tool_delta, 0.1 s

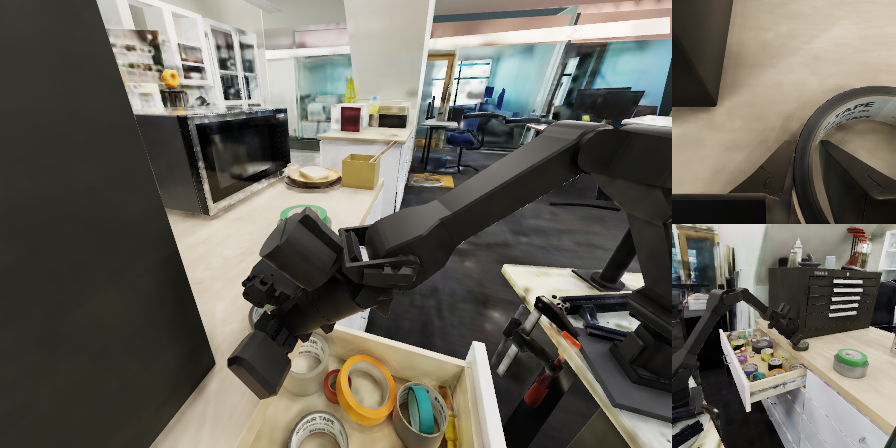R -107 311 262, -71 67 23, 31 0 95, 11. Camera 334, 0 45 89, 100 -1 0

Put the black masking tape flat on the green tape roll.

R511500489500500500489
